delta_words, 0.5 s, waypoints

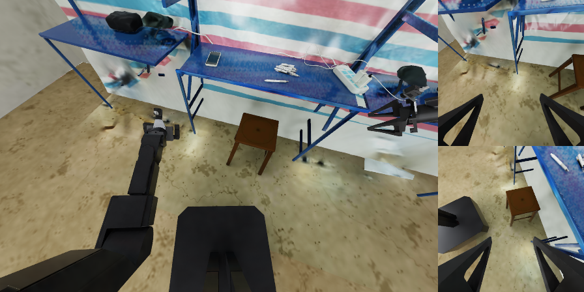R 577 384 321, -56 76 33, 51 0 86, 74. L -252 514 391, -10 55 83, 99 14 2, 99. Base. Camera 530, 1 87 49, 100 -1 0

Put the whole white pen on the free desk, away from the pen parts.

R right 0 tipaway 0 close 1 L right 0 B521487521
